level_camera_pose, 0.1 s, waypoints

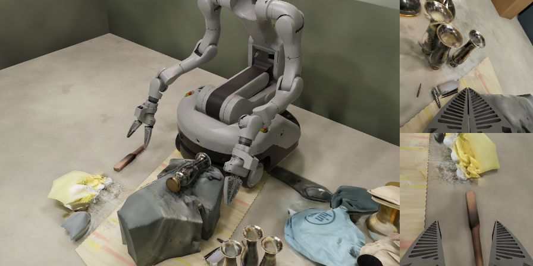R -346 1336 1872, -38 87 -32, -79 -12 61, 119. L 113 1193 1249, -29 75 -60, -79 -54 -29, 0. Camera 1470, 0 56 83, 100 0 0
R413834718462587468421488561119 L528798562471575440421446471000

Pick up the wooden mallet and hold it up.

R408844721464588470421488560119 L528798562471574439421445471000
